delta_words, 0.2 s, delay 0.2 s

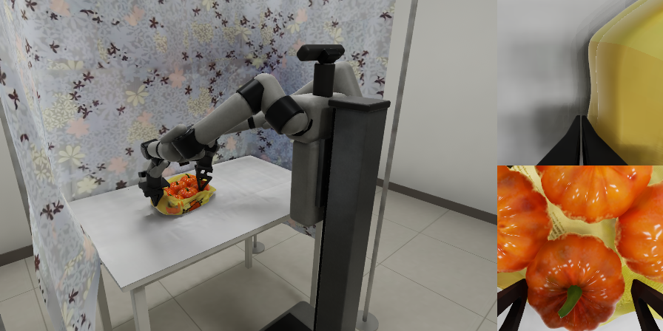R -209 558 1298, -24 97 -4, -20 0 98, 89. L -367 576 1146, -10 99 14, 78 0 62, 1. Camera 616, 0 34 94, 100 0 0

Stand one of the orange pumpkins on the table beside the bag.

R left 2 down 15 near 5 ccw 1 close 22 L right 0 tipaway 0 close 1
